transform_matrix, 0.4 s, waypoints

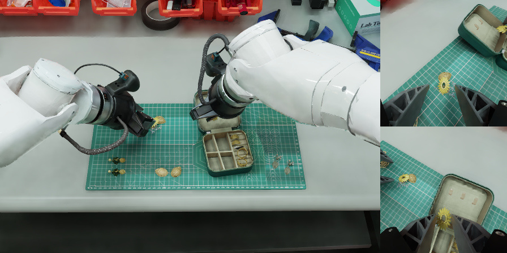R 572 -76 76, 35 22 -91, 49 -87 -2, 21. L 594 70 45, 40 -50 -77, -78 -63 0, 36. Camera 2 0 850, 57 -3 -82, -4 -100 0
right matrix: 0.796 0.491 0.355 0.572 0.439 -0.871 0.220 -0.076 0.417 -0.019 -0.909 0.076; gripper: 0.021
left matrix: 0.488 -0.776 0.399 0.594 -0.597 -0.630 -0.496 0.070 0.637 0.004 -0.771 0.045; gripper: 0.036

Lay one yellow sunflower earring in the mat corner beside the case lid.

right matrix: 0.890 0.033 0.455 0.575 0.035 -0.999 0.005 -0.186 0.455 0.011 -0.890 0.061; gripper: 0.018
left matrix: 0.487 -0.778 0.397 0.595 -0.597 -0.629 -0.499 0.068 0.638 0.006 -0.770 0.046
